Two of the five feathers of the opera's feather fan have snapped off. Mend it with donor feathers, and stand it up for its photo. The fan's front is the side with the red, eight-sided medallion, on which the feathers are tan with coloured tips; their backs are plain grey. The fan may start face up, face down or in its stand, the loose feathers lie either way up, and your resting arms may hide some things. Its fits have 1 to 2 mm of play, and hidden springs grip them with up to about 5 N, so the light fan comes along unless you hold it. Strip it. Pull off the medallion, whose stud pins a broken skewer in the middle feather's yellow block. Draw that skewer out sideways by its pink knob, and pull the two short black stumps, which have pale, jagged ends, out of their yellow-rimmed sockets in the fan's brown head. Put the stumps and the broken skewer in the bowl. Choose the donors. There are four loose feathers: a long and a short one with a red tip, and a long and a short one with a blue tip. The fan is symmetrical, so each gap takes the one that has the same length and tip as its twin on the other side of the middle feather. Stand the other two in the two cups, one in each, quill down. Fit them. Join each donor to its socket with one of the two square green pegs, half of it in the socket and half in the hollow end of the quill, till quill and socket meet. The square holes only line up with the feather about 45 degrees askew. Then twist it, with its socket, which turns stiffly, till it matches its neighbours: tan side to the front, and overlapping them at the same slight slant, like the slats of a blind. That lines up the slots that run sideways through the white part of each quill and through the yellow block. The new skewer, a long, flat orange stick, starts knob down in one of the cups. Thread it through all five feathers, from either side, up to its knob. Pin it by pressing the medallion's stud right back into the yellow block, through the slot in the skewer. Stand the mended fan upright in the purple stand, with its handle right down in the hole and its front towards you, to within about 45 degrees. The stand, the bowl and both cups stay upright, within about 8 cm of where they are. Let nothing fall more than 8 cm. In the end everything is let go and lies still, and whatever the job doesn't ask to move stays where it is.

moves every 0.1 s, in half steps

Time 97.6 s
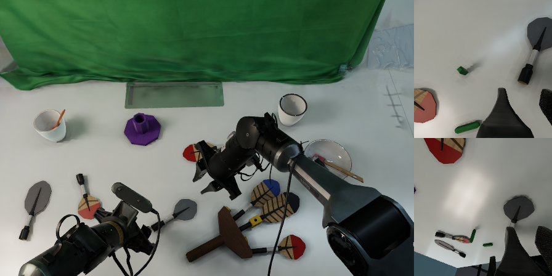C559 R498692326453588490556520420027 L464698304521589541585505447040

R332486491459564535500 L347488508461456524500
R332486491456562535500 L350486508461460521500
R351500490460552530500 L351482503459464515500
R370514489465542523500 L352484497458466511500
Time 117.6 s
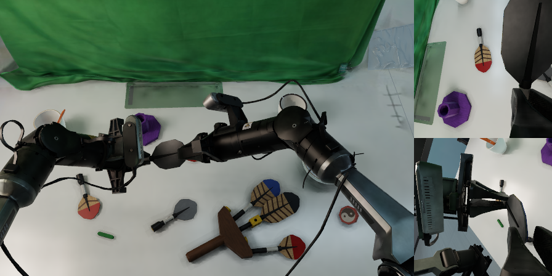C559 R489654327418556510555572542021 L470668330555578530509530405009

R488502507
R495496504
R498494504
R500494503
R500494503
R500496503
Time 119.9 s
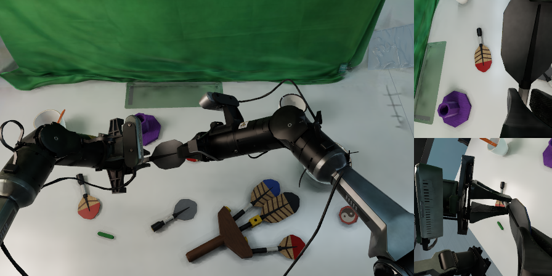C559 R488655328418556510555572543002 L470668330555578530509530405028

L500500500500500500527
R500494497 L500504500499500498507
R502494499
R502494499
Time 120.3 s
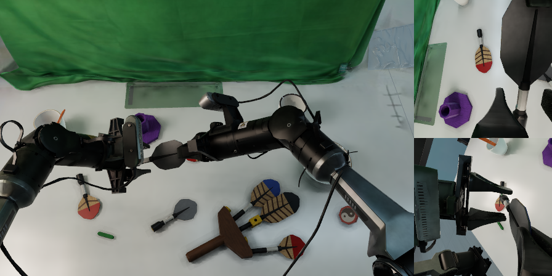C559 R488655328418556510555572542002 L470667330555578530509531405044

R502494499
R502496499 L497504500
R502496499 L497504500
R500496500 L499504498
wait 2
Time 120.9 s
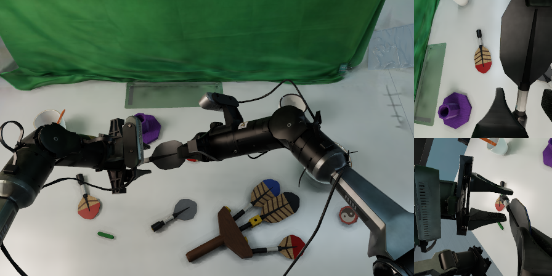C559 R488655328418556510555572543002 L470668330555578530509531405044

hold
L492488496
L483476490
R511498512500506500499 L469456481498498501500
R523500525502510499499 L459436475
R548500545502516499499 L500478463482490509500
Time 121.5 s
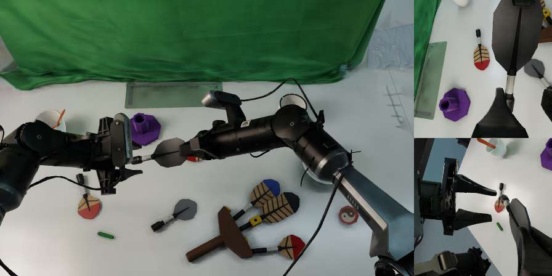C559 R489654329418556511555572543002 L466663328556578529510529405044

R564502560499522498499 L545530450462480513500
R563506555499520498499 L577572436454470519500
R553506545499516498499 L588590431455466523500
R531506525499510498499 L587598426463462527500
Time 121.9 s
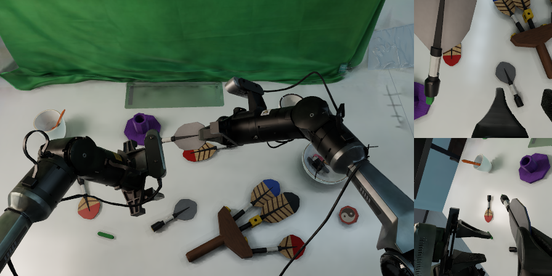C559 R499654338420556521559572536002 L479672315544589515522505403044

R514506512 L588594423470460527500
R505506504 L586586417482462523500
R504506502 L586580415491464522500
R504506502 L577574429498472514500
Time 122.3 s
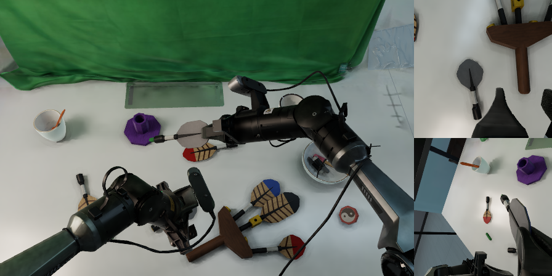C559 R500654339420556522560572536002 L493686299528595510540498408044

R504506502 L570570446503478508500
R504506502 L551560478505486504500
R503504500 L536550501506494501500
R503504500 L520530510
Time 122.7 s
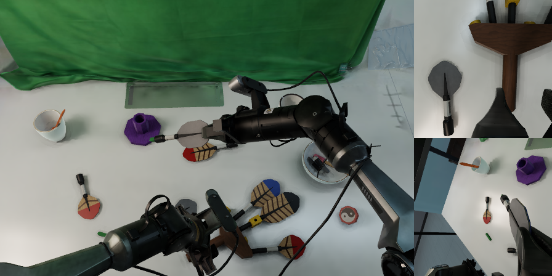C559 R500654339420556522560572536002 L501696294524596512548499412044

R501504502 L512514509
R500504500 L506504505
L505504504
L505504504
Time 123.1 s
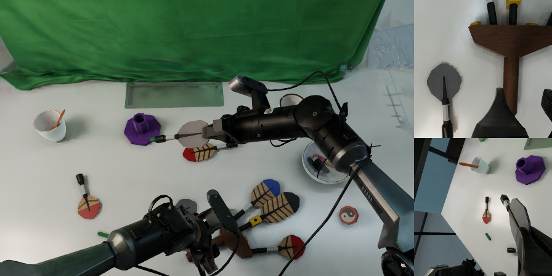C559 R500654339420556522560572535002 L501697294525596513548499412044

L505502504
L504502505
hold
hold
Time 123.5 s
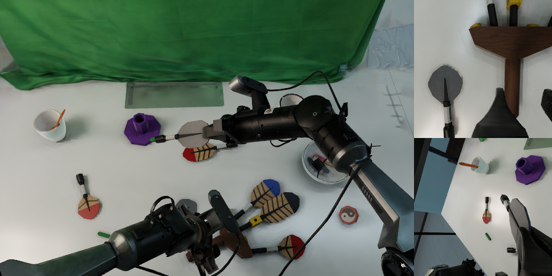C559 R500654339420556522560572535002 L501697295525596514547501412044

hold
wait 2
L506508501
L511518505
L520534507497498500500
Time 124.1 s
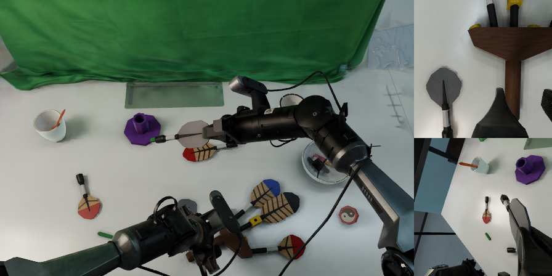C559 R500654339420556522560572535002 L502699295524596514547501412044

L528544511
L528550511
L529548513
L523534511
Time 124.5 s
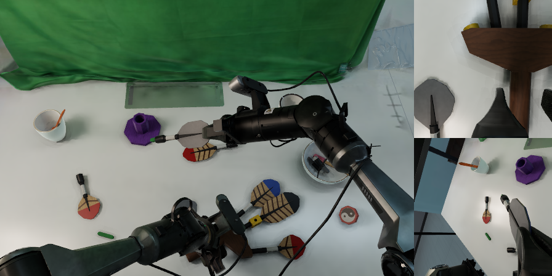C559 R500654339420556522560572535002 L505709297523596513547501412044

L517524510
L512510506
L508502504
L507496502
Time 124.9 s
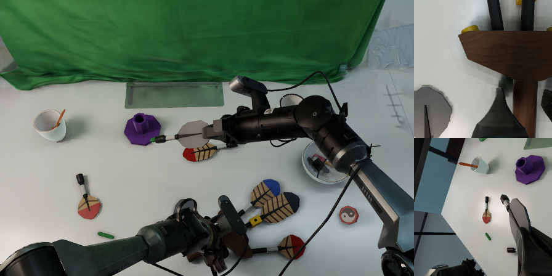C559 R500654339420556522560572535002 L507711297523596513547501412044

L506494501
L506496501
L506496501
L504496502
L504496502
L503496500
hold
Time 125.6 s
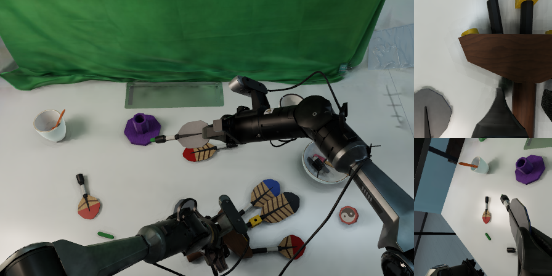C559 R500654339420556522560572535002 L507711297524596513547500412044

hold
hold
L500498500500500500460
L500500500500500500460
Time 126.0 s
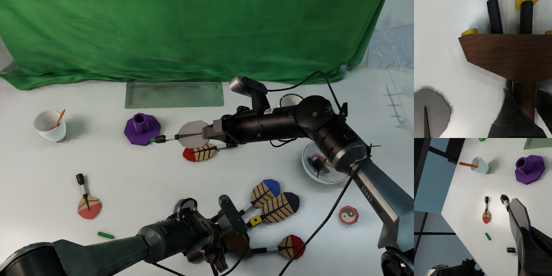C559 R500654339420556522560572535002 L507711297524596513547500412026

L500500500498500501471
L500500500498500501479
L500500500500500500479
L498500501500500500479
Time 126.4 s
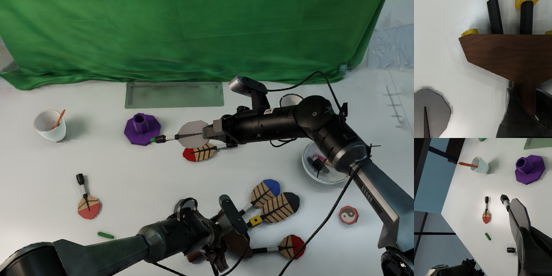C559 R500654339420556522560572535002 L507711297524596513548500412022

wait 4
R502492503492506506499
R503486508484512509499
R506470515467524522499
R509454523452532533499
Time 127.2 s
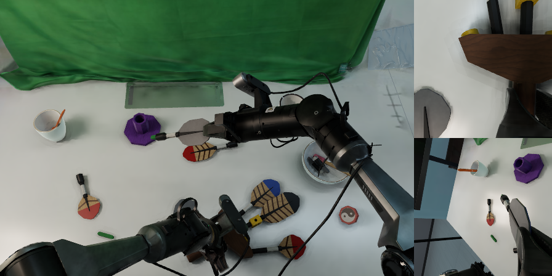C559 R501653341419554523559578521002 L507711297524596513548500412022

R523434528436542545499 L499484498
R533422528425548550499 L499468498
R567422518423556554499 L487452522509500498490
R598422508426560554499 L475436548519502496490
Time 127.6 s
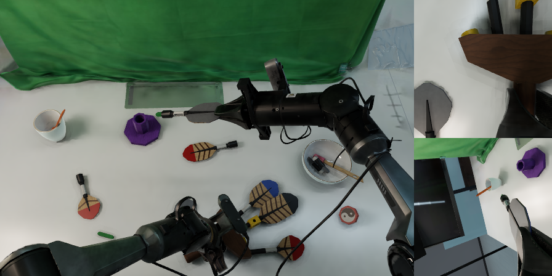C559 R506645345415545527540589477002 L506709297523597512548500412022

R622436477429564552499 L455430588537504493490
R631452451431566551499 L435432617550508493490
R588498411426552542499 L417434628559512496490
R544534381420536534499 L412434627563514498490
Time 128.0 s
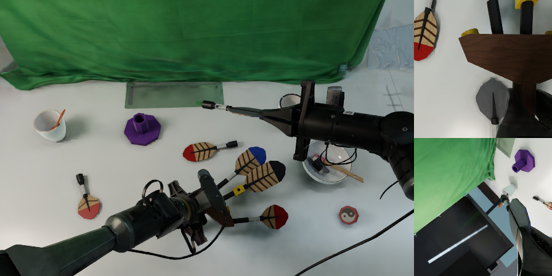C559 R528640337419538544496572430002 L494699315526590534546520413022

R508562410433518524499 L417434630566518501490
R495576452447506516499 L427434633566518501490
R497564502472502508499 L444444643563520501490
R497546530486500505499 L458454650559522499490
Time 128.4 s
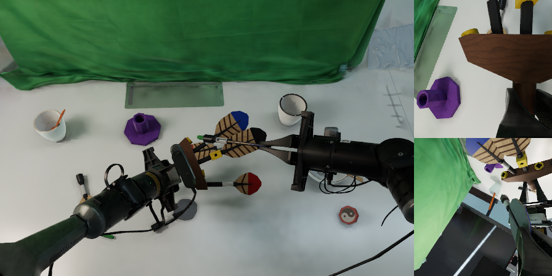C559 R528652330418544537487549414002 L481692337528576559539547421022

R493530538 L468460652558526495490
R490520540 L474460653559530489490
R483512535 L488446618557538473490
R475508531 L500434582556546461490
